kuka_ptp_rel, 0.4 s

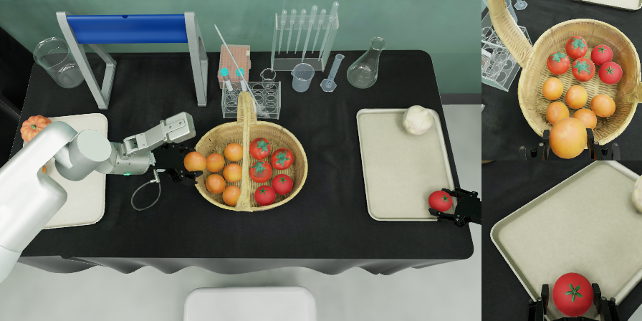R joints 23 85 -61 -69 57 -15 52, 368 -463 29, 44 56 -71, 78 -62 0, 57. L joints -42 56 50 -107 -28 42 -45, 421 127 132, 25 -59 -77, -93 -37 -2, 48. Camera 153 -1 857, 35 3 -93, 3 -100 -2

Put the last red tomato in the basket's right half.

R: PTP_REL {A1 0.10, A2 0.35, A3 0.00, A4 -0.28, A5 -0.24, A6 0.39, A7 -0.06}
R: GRIP(8.6)
L: PTP_REL {A1 -8.97, A2 -7.89, A3 11.85, A4 5.55, A5 10.41, A6 4.52, A7 -5.72}
L: GRIP(5.9)
